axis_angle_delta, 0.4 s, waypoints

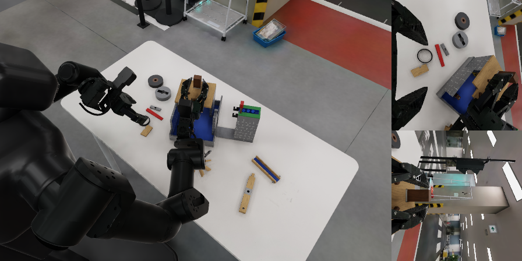R 613 21 182, 86 48 14, 49 -87 0, 43. L 396 118 104, 55 -15 -82, -25 -97 0, 95. Camera 17 -490 976, 42 37 -83, 65 -76 -1

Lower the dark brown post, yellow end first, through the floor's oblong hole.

right position: -3.6 -2.3 0.7; rotation: -0.61 0.79 0.12 2.5; gripper: 4.3
left position: 0.0 0.0 0.0
